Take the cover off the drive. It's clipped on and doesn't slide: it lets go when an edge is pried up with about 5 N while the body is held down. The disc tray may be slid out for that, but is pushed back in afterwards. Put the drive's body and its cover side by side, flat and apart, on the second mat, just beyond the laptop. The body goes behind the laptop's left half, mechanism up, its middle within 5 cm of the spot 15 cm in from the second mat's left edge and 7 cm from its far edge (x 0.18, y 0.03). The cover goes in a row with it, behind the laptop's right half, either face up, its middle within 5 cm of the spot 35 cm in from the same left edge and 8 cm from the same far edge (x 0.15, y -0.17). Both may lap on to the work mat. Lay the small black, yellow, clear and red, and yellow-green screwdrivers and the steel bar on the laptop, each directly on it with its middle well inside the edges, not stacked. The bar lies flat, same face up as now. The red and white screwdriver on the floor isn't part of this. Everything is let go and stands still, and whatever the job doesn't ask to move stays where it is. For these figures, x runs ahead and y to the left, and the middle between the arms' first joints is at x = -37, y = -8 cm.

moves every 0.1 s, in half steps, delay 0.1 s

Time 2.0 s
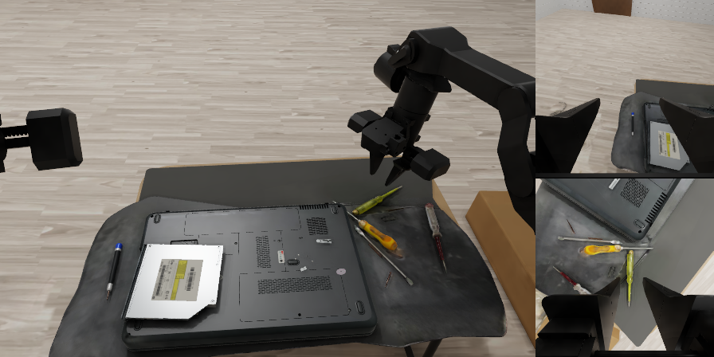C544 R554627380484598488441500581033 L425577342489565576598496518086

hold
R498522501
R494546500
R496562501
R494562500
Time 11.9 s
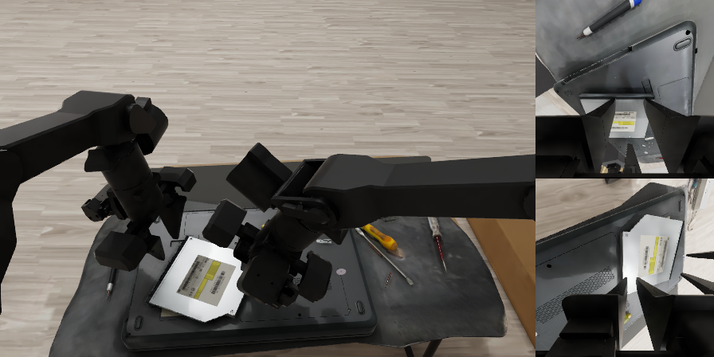C544 R492629332457589517416454529011 L462629341517598494531501595040

R496496501 L504496499
hold
hold
hold
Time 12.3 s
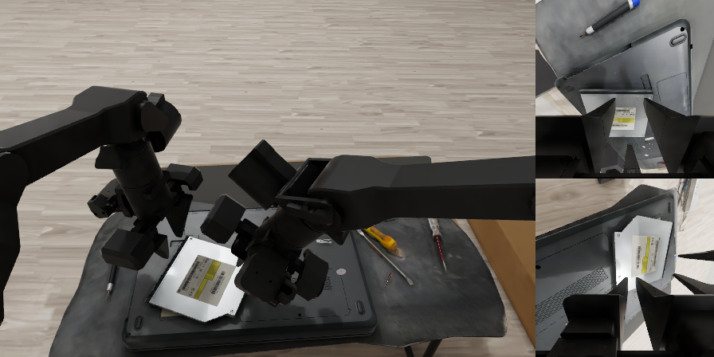C544 R491627333453587518418450528012 L463627341513599495530501595040

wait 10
R497514497 L494514500
R493524498 L489532499
R495528497 L491534498
R498520501 L496528499
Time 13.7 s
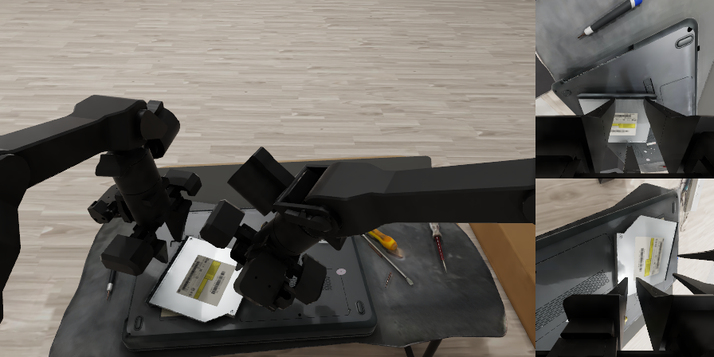C544 R490630332453587517418450528012 L462631341513599495531501595040

R499516502 L498522501
R499516502 L498522501
R500510500 L498512501
R500508500 L494508500
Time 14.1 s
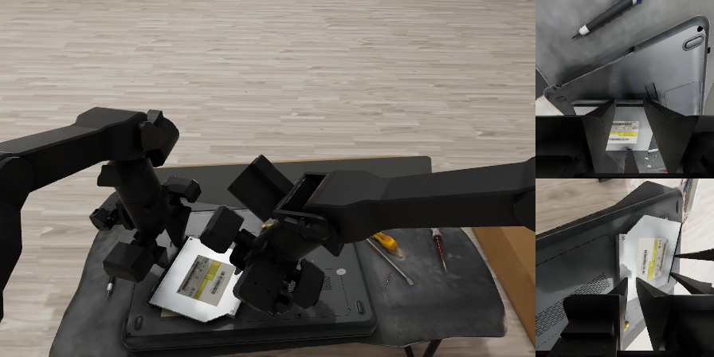C544 R490632332452586518418449528012 L461634341514599496531500595040

R502508499 L492508500
R502508501 L488508502
R500508500 L477508507
R502508499 L467508510
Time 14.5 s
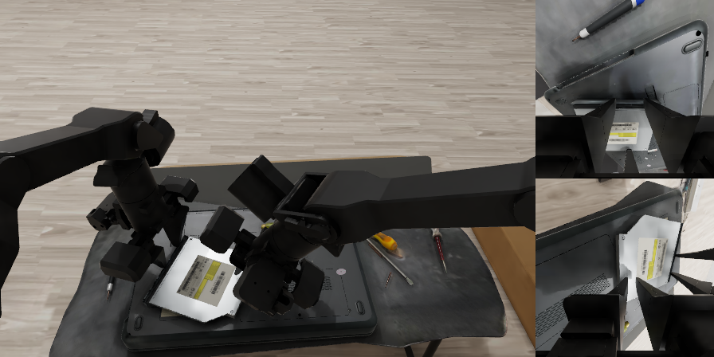C544 R490632332452586518418449528012 L460634341514599496531500595040

R502508499 L460506512
R500506500 L458508513
R502508501 L462508512
R502508501 L464508511
